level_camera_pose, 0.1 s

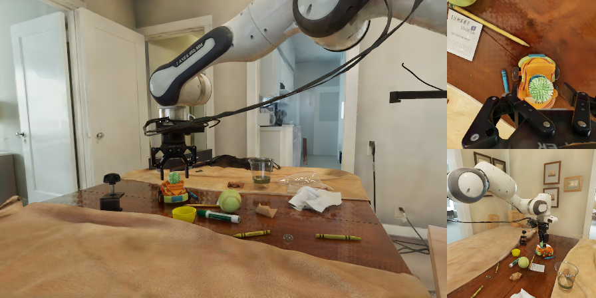R -158 172 781, 0 100 0, -93 0 -36, 75. Camera 250, 0 11 99, 100 2 0
R460543445500600500407500464075

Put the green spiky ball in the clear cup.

R461542445500600500406500465088
